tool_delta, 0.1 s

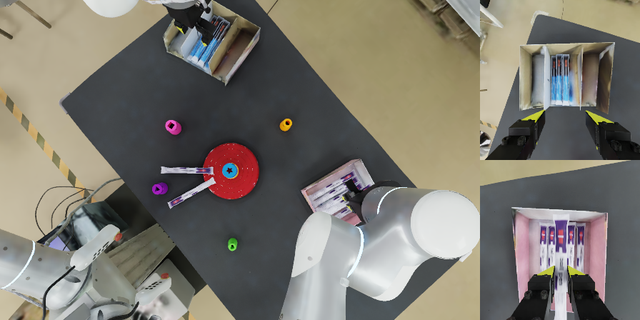R 305 763 -76, 0 100 0, 51 0 -86, 17. L -118 692 365, 0 100 0, 86 0 -51, 59. Camera 845, 0 100 5, 100 0 0

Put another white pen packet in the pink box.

R505501503500500500483 L500500500500500500501
